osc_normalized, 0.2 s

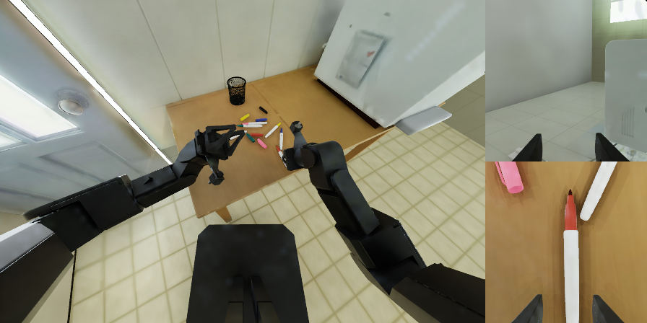R 474 -143 49, 48 15 -87, 26 -96 -2, 31. L 448 38 217, 8 -80 60, 26 -56 -78, 33. Base. Camera 220 25 470, 50 -1 -87, -1 -100 0

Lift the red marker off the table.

[0.004, -0.020, 0.000, -0.040, -0.006, 0.022, 0.37, 0.078, -0.037, -0.112, 0.233, -0.336, -0.153, 0.31, 0.000, 0.000, 0.000]
